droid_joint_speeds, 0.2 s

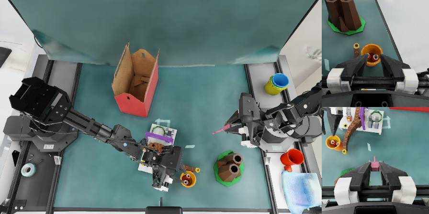R joints 34 -42 48 -30 58 52, -59 -228 209, 8 61 -79, 99 -13 0, 15. L joints -21 21 13 -3 3 -3, -207 -70 104, -29 -74 -61, -95 30 9, 27. Camera -304 -1 906, 42 1 -91, 0 -100 -1

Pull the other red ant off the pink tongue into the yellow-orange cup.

[0.00, 0.00, 0.00, 0.00, 0.00, 0.00, 1.00, 0.00, 0.01, -0.22, 0.37, 0.51, -1.02, 0.58]
